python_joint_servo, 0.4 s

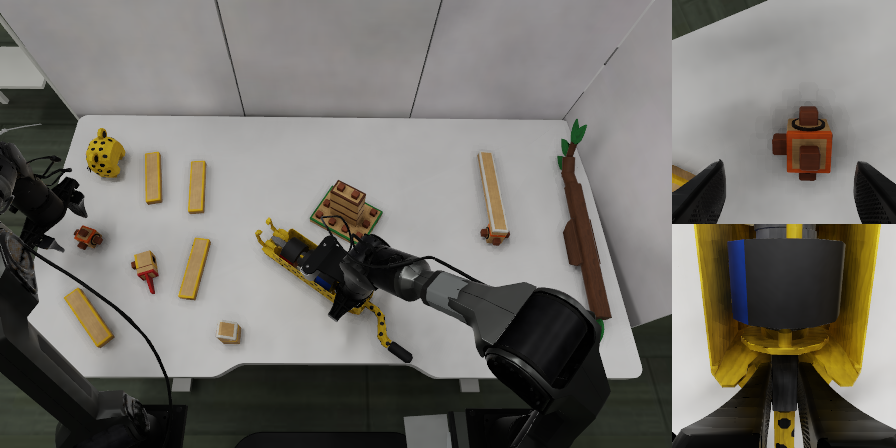R joints 48 111 -65 -4 45 -4, 247 -41 55, 8 6 -99, 82 -57 3, 14. L joints 29 119 -87 1 62 -43, 353 509 75, -2 3 -100, 95 -31 -3, 70. Camera 4 -2 856, 43 -1 -90, 2 -100 2
right.servo_j([0.837, 1.939, -1.133, -0.062, 0.785, -0.069])
right.gripper.move(0.014)
left.servo_j([0.501, 2.071, -1.527, 0.026, 1.085, -0.759])
left.gripper.move(0.070)

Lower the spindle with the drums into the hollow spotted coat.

right.servo_j([0.837, 1.933, -1.136, -0.062, 0.793, -0.070])
right.gripper.move(0.029)
left.gripper.move(0.071)
